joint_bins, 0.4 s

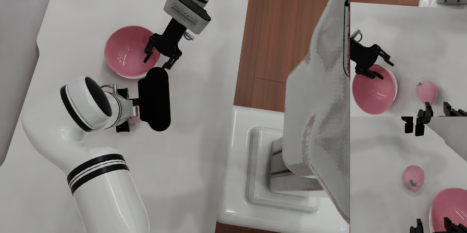R joints 33 72 12 85 -132 -6 -2, 347 -155 68, 42 54 -73, 89 -41 21, 42. L joints -76 -93 -42 -61 90 -67 116, 376 7 160, 3 -28 -96, -19 94 -28, 25. Camera 244 168 792, 4 -25 -97, -99 -16 0

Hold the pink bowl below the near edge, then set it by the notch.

129 135 127 121 128 127 128 168 116 118 130 142 128 121 142 97
